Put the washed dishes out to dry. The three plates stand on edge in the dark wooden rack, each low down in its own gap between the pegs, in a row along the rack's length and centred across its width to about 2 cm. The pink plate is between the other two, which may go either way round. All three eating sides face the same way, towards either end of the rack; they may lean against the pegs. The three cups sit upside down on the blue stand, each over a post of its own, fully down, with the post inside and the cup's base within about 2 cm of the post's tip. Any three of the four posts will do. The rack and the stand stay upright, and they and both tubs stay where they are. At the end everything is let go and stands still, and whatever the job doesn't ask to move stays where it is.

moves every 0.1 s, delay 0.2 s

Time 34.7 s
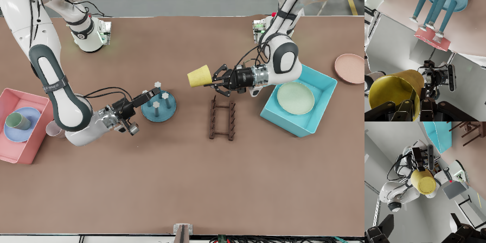C570 R476680351583496556474586544086e376618403 L516686358401506486515546413006e616592439

R516493497501501493500 L476488483498492507494
R513492497500501494500 L479489484498493506494
R511492498500501495500 L481490485498493506494
R511492498500502496500 L482490486498494505494
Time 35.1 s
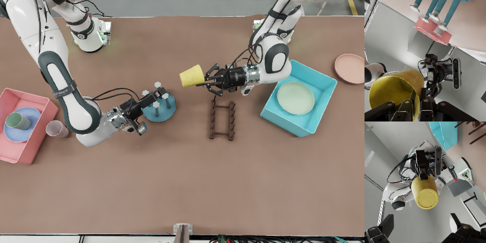C570 R481681352582491556478586547086e377621401 L509684357402500482516549415006e614593437

R511493498500502496500 L483490486498494505494
R511493498500502496500 L483490487498494505494
R511494498500502496500 L483490487497494504494
R509495497500502497500 L486491488497494504494
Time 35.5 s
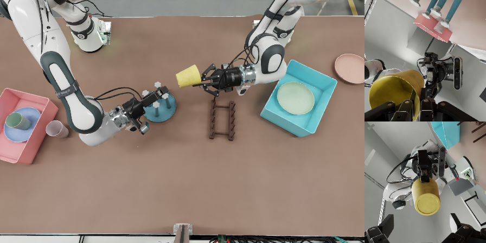C570 R483680353582489557479586547086e378622401 L506684357402498480516551416006e613594435

R508496496500502497500 L489491488497495503494
R506496495500502497500 L491492488497495503494
R506496495500503497500 L493491487497495503494
R505496494500503497500 L493491487497495503494
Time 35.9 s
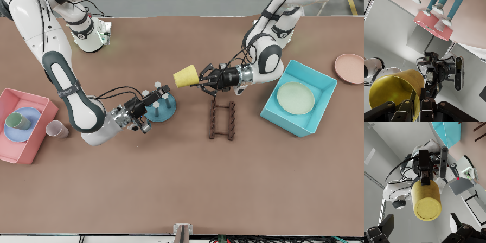C570 R484680354581489557479586547086e379622401 L503683357402497479517552416006e612594435

R505495495499503497500 L493491488497495503494
R504496496499502498500 L493493490497496502494
R502497498 L495496493498497501494
R501498498 L498498496
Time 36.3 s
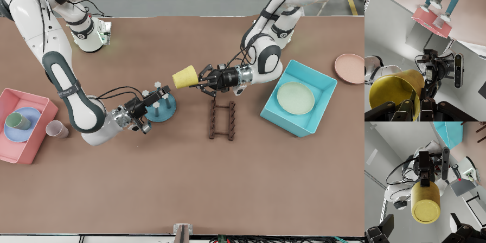C570 R485679353582488556481586547086e379622401 L502682355403495476518550416006e612594434

R500499498 L501500497
L502500499
L502500500
hold
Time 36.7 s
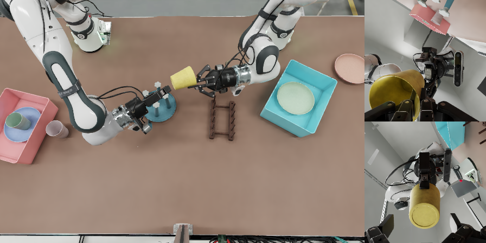C570 R485679352583487555482587547086e379622401 L501681354403494475519549415006e611595434

hold
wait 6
R512501508
R525501516
R526501517
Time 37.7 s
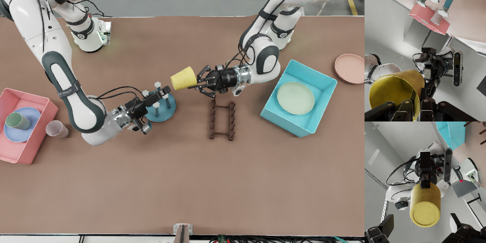C570 R485679352583487555482587547086e379622401 L501681353404494474520549415006e611595434

R524501517
R518500515
R512499511
R508499509
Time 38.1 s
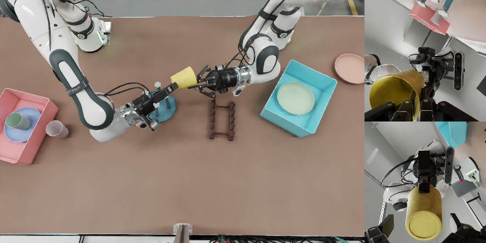C570 R493679356582487556482587546086e381622401 L501681353404494474520549415006e611595434

R506499508
R504499507
R503500507
R502500507
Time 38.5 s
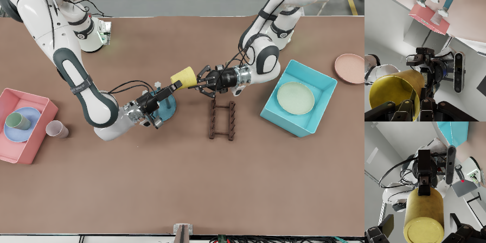C570 R496678357582487556482587547086e382622402 L501681353404494474520549415006e611595434

R502500506500501500460
R501500506500501500460
R501501506500501501460
R501500506500501501460
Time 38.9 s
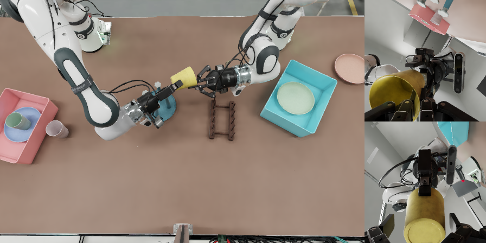C570 R496678358582487556482587547077e382622402 L502681353404494474520550415006e611595434

R501499506500501500460 L499501502
R501499506500501501460 L499501502
R500498505500501501460
R500497504
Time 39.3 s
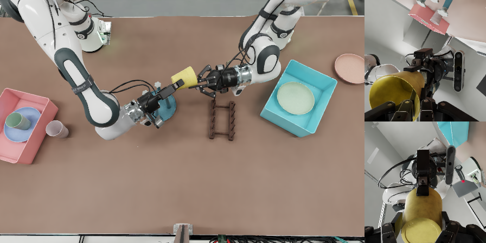C570 R496679358582487556482587547062e382622402 L502681353404494474520549415006e612595434

R500497503 L498498499
R500497503 L498499499
R500498502
R501499502 L499501498501501500522
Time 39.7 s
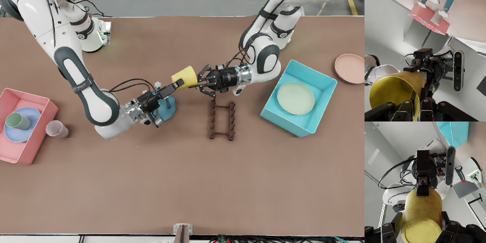C570 R496678359583487555483587547062e382621403 L502681354404494474520549415006e612594435

R501500502 L499502498501500500522
R501500502 L500502498501500500522
L500502498501500500511
R497502496 L500502498
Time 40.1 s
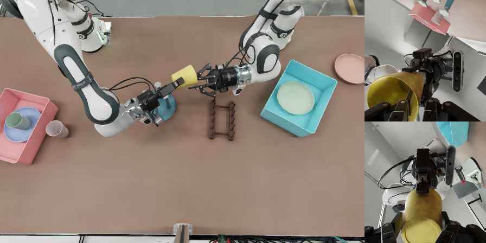C570 R497678360583487555482587547062e382620404 L502681354404494474519549415022e612594435

R495502494 L500502498
R495502494 L500502498
R497501496 L500502498
R498500498 L499501498
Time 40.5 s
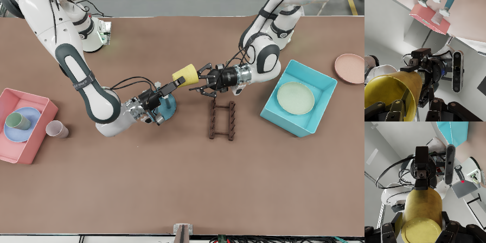C570 R497678360583488555482587547062e383620404 L502681354404494474519549415028e612594435

L499501498
L499501498
R487501495499498503490 L510501501
R473502489497498506490 L522502504
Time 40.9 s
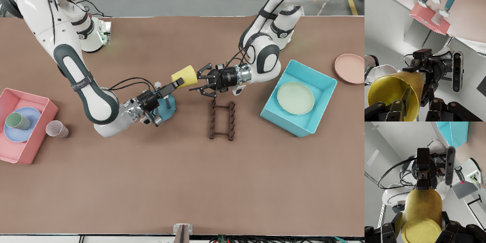C570 R496678359583488554482587547062e382620404 L502681354404494474519550416028e612594435

R465503487496498508490 L528502507
R461504490493497515490 L533501513
R462505496490496521490 L535498518
R467507504487496525490 L531495519498503501500
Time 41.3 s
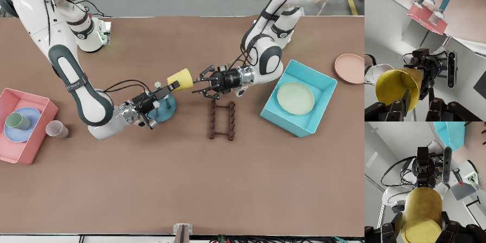C570 R491679355584491554480587546062e380619404 L506683352404495472521551416028e612594434

R471509509486496528490 L526492520498503501500
R474512513485497529490 L518490518498503501500
R476515516485497529490 L512490517
R477516517485498529490 L508490516
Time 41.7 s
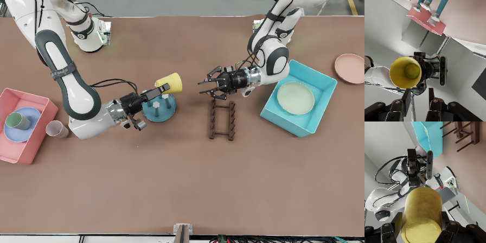C570 R481681354582514556461585536062e378612409 L512685353404494473521551416028e614594435

R476517516486498528490 L507490515
R475517515486498528490 L507491515
R474516514486498528490 L507492512
R474515512485498528490 L506494509
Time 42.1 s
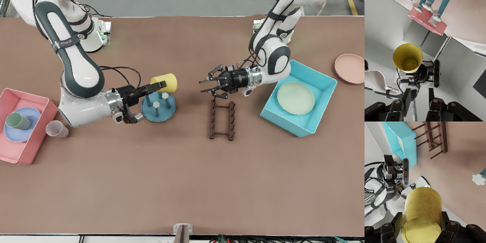C570 R475684357573542554439576524062e379604418 L513684354404494474520550416028e615593436

R474514512485499528490 L504496505
R474513511485499527490 L501499501
R474512511485499527490
R473512510485498527490 L499502497
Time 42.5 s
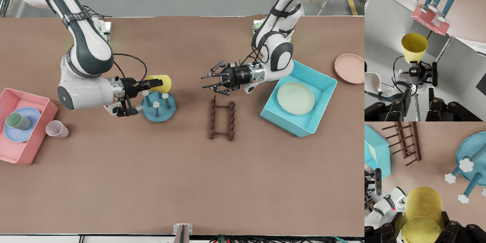C570 R469689361558566549421559514062e379599427 L515682357403494475519549415028e615592439

R472512509485498527490 L499502497
R471512509484498527490 L499502497
R471512508484499526490 L498502497
R472512507485499524490 L498502498
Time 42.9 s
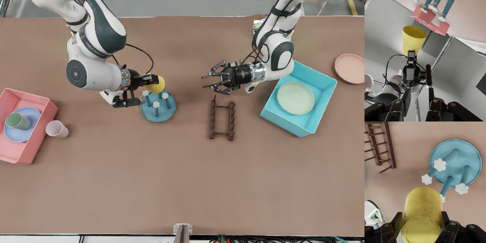C570 R463693365537584540408538506062e379595434 L515681358403494475519549415028e616592440

R474511506486499521490 L498502498
R476509504488499518490 L498502498
R482506501490499513490 L498502498
R487505498492499510490 L498502498
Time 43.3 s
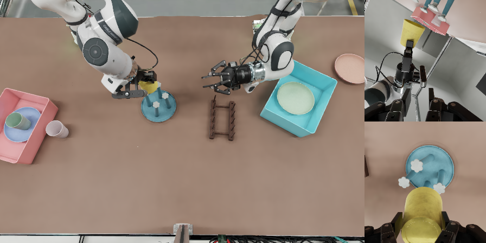C570 R456698368516594530401516501062e380593440 L515682358403494475519549415028e616592440

R490505496493499507490 L498501498
R491506495493499507490 L498501497
R492506495493499506490 L499500498
R493506496494499506490
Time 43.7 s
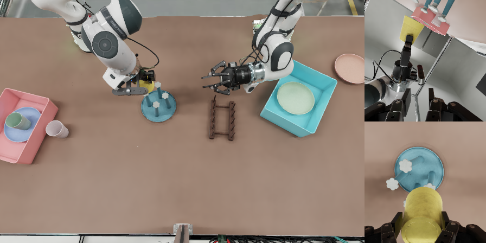C570 R453700369508596526400508500062e380592441 L515682357403493475519550415028e615592439

R494506496494499506490
R495504495494499505490
R497502494494499504490
R498500494495499503490
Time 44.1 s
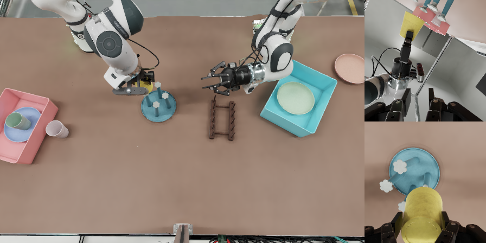C570 R452703370504597524400504500062e380592442 L515682357403493475518550415028e615592439

R498498494495499503490
R498498493496499503490
R498498493495499503490
R499497495496499502490
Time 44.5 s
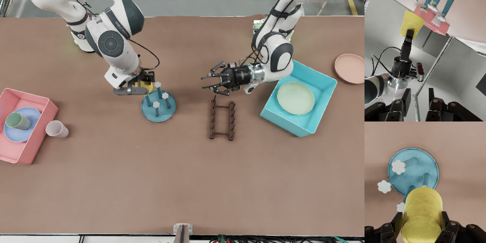C570 R452704370503597523400503500062e380592442 L515682357403493475518550415028e615592439

R500497497
R499497499
R499498499
hold
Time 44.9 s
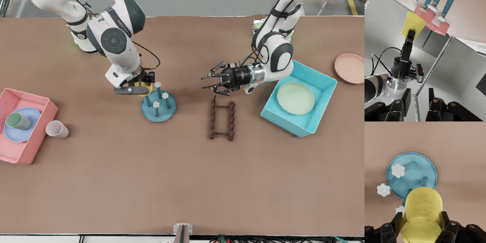C570 R451704369501598520400501499062e380592442 L515682357403493475518550415028e615592439

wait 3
R499515498
R499530497
R500534496
R500544496
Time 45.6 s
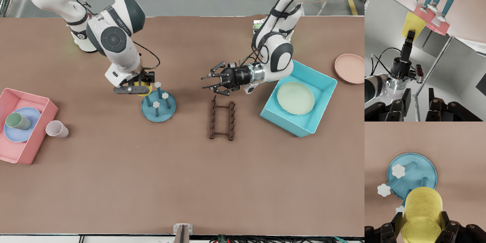C570 R451704369501598519400501499062e380592442 L515682357403493475518550415028e615592439

R502549495
R502552495
R502548496
R502542497
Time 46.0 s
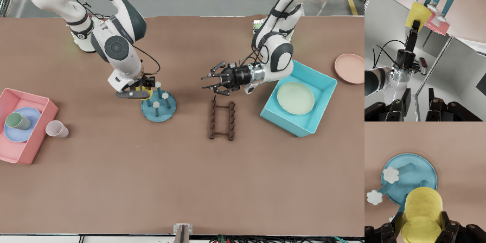C570 R451714368501598519400501500062e382594439 L515682357403493475518550415028e615592439

R503532497
R503524497
R503517497
R503513498
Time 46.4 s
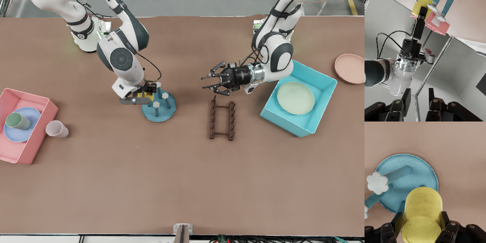C570 R451725368501598519400501501062e385596435 L515682357403493475518550415028e615592439

R503510498501498500514
R502509498501498500512
R503508498501498500512
R503508498501498500506
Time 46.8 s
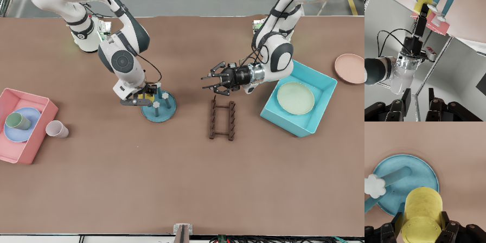C570 R451727368501598519400501501065e386597434 L515682357403493475518550415028e615592439

R503508498
R503508498
R503507498
R503505497
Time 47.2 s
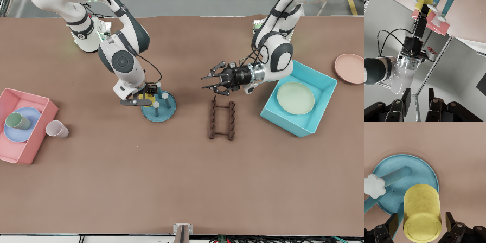C570 R451728368500598519400500501074e386597433 L515682357403493475518550415028e615592439

R503503496
R503500497
R502499498
R500477497
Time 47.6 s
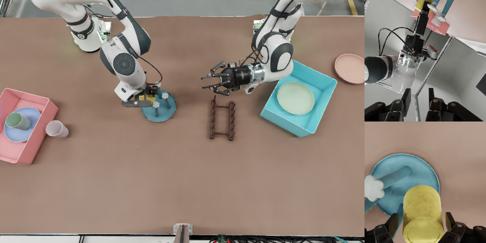C570 R451730368500598520400500499074e387598432 L515682357403493475518550415028e615592439

R498456497
R483444493500501500478
R467438491499501501478
R451451490498502501480
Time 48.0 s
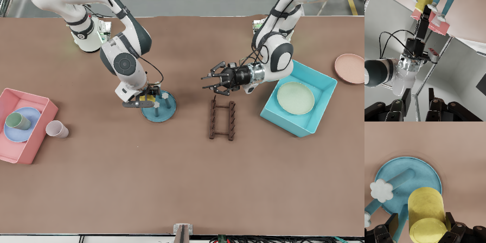C570 R453725366501598520400501499073e386598433 L515682357403493475518550415028e615592439

R443466492499502502495
R442480495
R442491499499502502500
R443495500
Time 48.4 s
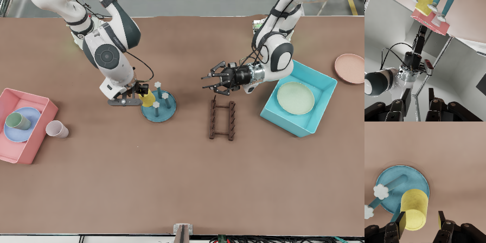C570 R443712360500598518400500500052e381594437 L515682357403493475518549415028e615592439

R444496501499502502500
R445496500
R445496499498502501500
R446497499497502501500
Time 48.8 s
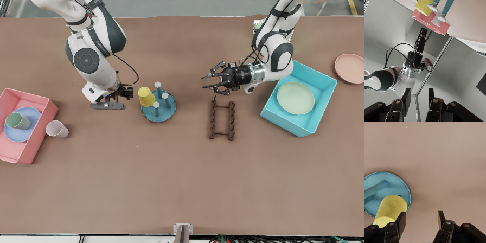C570 R428712356498598518400498501052e377592439 L515682357403493475518549415028e615592439

R446497499497502501500
R447498500497502501500
R447498500497502501500
R447498500497502500500
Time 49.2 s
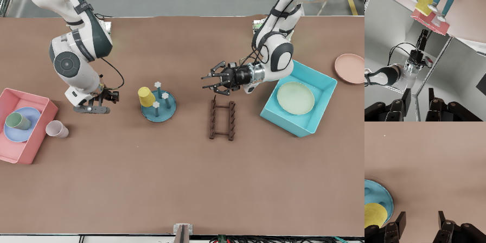C570 R413712352497599516400496503052e373591440 L515682357403493475518549415028e615592439

R448498501497502500500
R448498501497502500500
R448498502497502501500
R449498502497502501500
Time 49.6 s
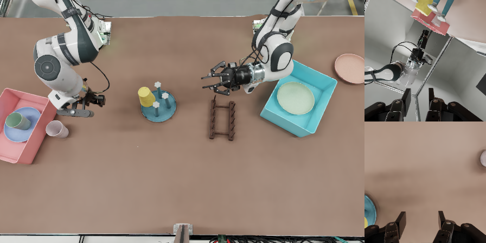C570 R398713348496599514400495505052e370591441 L515682357403493475518549415028e615592439

R450498502497502501500
R450498503497502501500
R449498503496502500500
R450498503496502500500
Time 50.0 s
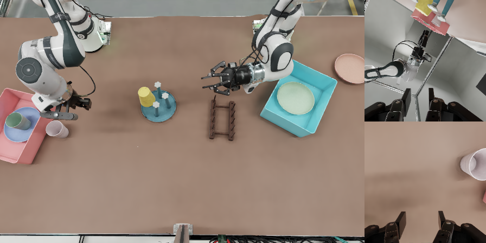C570 R383714345494599512400493506052e368591441 L515682357403493475518549415028e615592439

R450498504497502500500
R450498505497502501500
R451498505497502501500
R452499504497502501500
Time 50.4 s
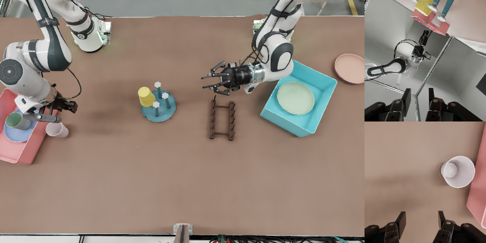C570 R368715342492599510401492508052e365590441 L515682357403493475518549415028e615592439

R452499504497502500500
R452500504497502500500
R451501503497502500500
R451503503498502501500
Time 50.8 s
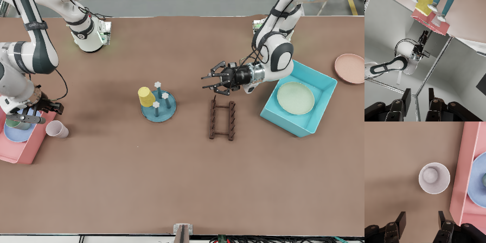C570 R354715340491599508401490510052e363590441 L515682357403493475518549415028e615592439

R452504502498502501500
R452506501498502501500
R451507499498502501500
R451507498498502501500
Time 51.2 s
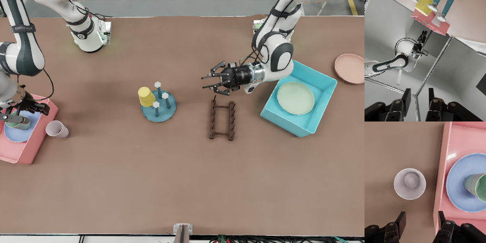C570 R339715339490599506401490512052e360591440 L515682357403493475518549415028e615592439

R450507496
R450508495499502501500
R452508494
R466507496
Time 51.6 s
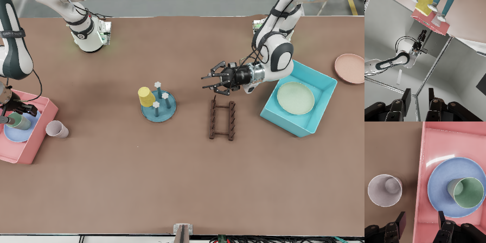C570 R325716339489599504402489513052e358592438 L515682357403493475518549415028e615592439

R473511496499502500500
R480514497499503499500
R482515497498502499500
R483514498499502498500
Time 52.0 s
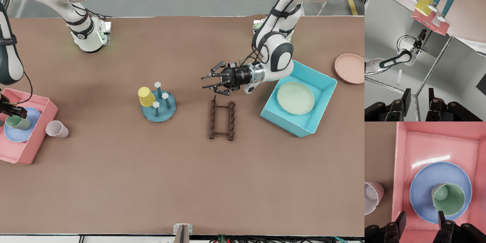C570 R314719337487599504402486513052e356593433 L515682357403493475518549415028e615592439

R485512499499502498500
R488510499499503498500
R491508498498503497500
R495508499498503497500
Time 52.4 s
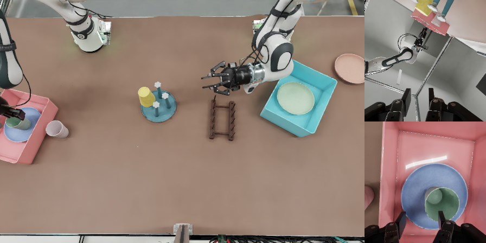C570 R308723337485599504402485513052e355595430 L515682357403493475518549415028e615592439

R498509499498502497500
R500510500498502497500
R501508500498503496500
R501506501498503496500
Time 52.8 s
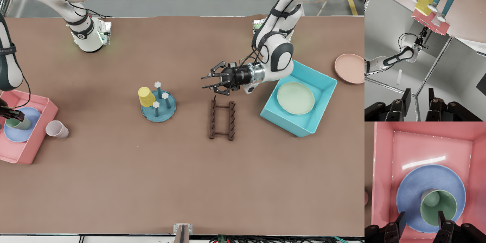C570 R306725336485599504402484513052e355596428 L515682357403493475518549415028e615592439

R501503501498503496500
R501501501498503496500
R501501501498503496500
R501501501498502497500
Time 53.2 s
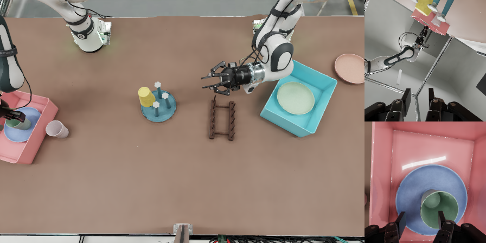C570 R306727336485599504402484514052e355597427 L515682357403493475518549415028e615592439

R501500502499502497500
R501500502
R501500502
R501500502
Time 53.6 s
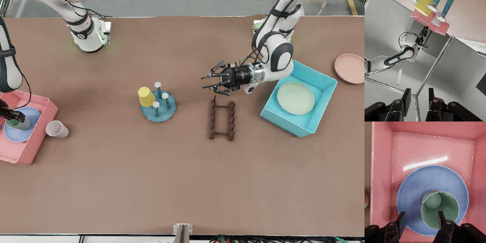C570 R306727336487599503402487515052e354597427 L515682357403493475518549415028e615592439

R501500502
R502500502
R501500502
R501500502
R500515501
R499530501
R498532499
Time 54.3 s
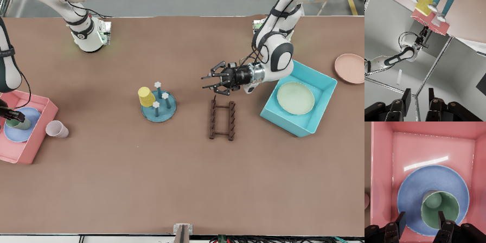C570 R306727336488599502402488516052e354597427 L515682357403493475518549415028e615592439

R496532498
R496528497
R497521496
R498516495
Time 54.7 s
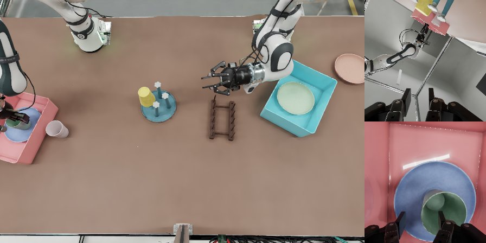C570 R306735337489599504402488516052e354599423 L515682357403493475518549415028e615592439

R499510495499499501460
R500505494499499501460
R500502494499499500460
R501501494499500500465
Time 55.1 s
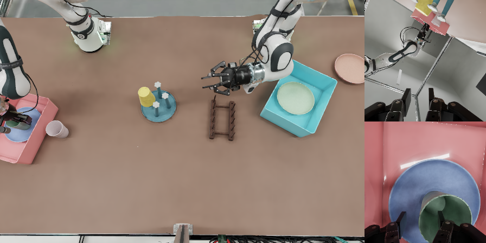C570 R305740338488599504402488516043e354601420 L515682357403493475518549415028e615592439

R500500494499500500479
R500500494499500500490
R500500495499500500494
R500500496499500500494
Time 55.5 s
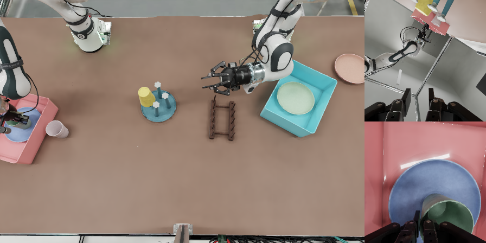C570 R305740338488599504402488516006e354602419 L515682357403493475518549415028e615592439

R499501497499500501494
R499501498
hold
hold
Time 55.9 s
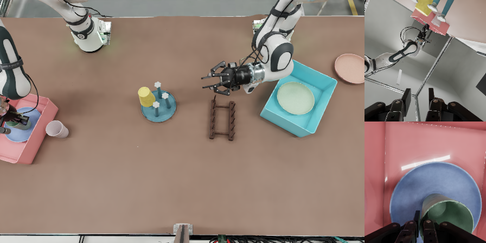C570 R305740336488599503402488516006e353602419 L515682357403493475518549415028e615592439

hold
R500485500 L489502496497499499540
R500470500 L479505492494499499540
R500459501 L471506489492498499540
